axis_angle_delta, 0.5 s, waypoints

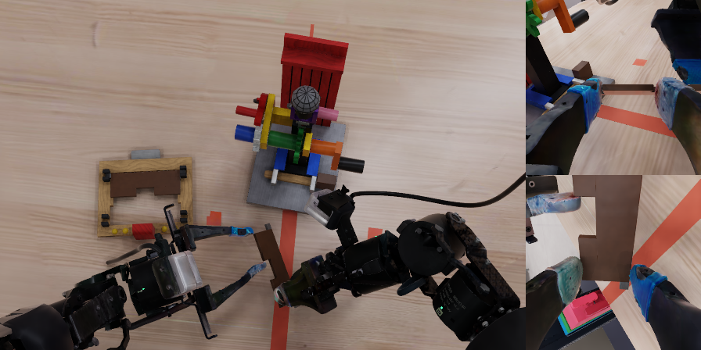R 194 -13 64, -21 72 -67, 44 -54 -72, 34. L 238 37 83, 43 -90 -3, -89 -42 -18, 37. Camera 45 9 909, 33 3 -94, 9 -100 0

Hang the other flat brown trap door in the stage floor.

right position: 0.0 0.0 0.0; gripper: 4.7
left position: -0.1 0.0 -0.1; rotation: 0.03 0.99 -0.12 0.5; gripper: 0.0
